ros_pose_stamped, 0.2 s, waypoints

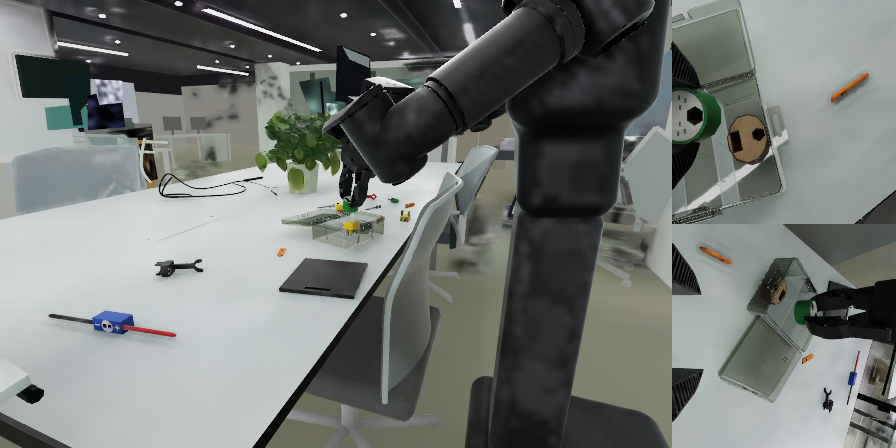R 476 -281 129, -1 87 -50, 97 13 22, 55. L 420 -41 92, 25 -19 -95, -75 59 -31, 41. Camera 89 833 297, 38 -89 -28, -92 -39 -1
right_pose: {position: {x: 0.4755, y: -0.2814, z: 0.1295}, orientation: {x: -0.527, y: -0.688, z: -0.395, w: 0.307}}
right_gripper: {position: 0.0553}
left_pose: {position: {x: 0.4195, y: -0.0407, z: 0.0925}, orientation: {x: -0.433, y: 0.888, z: -0.140, w: 0.072}}
left_gripper: {position: 0.0406}

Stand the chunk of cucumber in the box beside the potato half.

right_pose: {position: {x: 0.4755, y: -0.2813, z: 0.1294}, orientation: {x: -0.526, y: -0.687, z: -0.396, w: 0.308}}
right_gripper: {position: 0.0557}
left_pose: {position: {x: 0.4194, y: -0.0261, z: 0.0888}, orientation: {x: -0.519, y: 0.852, z: -0.059, w: 0.032}}
left_gripper: {position: 0.0288}
